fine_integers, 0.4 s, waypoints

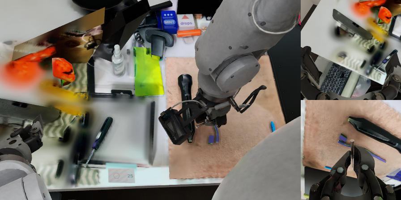R 315 -130 77, 0 0 -100, 99 -11 0, 5. L 459 251 222, 81 -11 -57, -14 -99 -1, 121. Camera 74 194 842, 41 -28 -87, -57 -82 0
31475,-12968,7656,-23377,-20933,15,471,45914,25123,22191,27306,-1949,14277,12060

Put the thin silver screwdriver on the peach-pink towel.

27971,-18314,7788,-16818,-26518,22,0,45914,25123,22191,27306,-1949,14277,12060
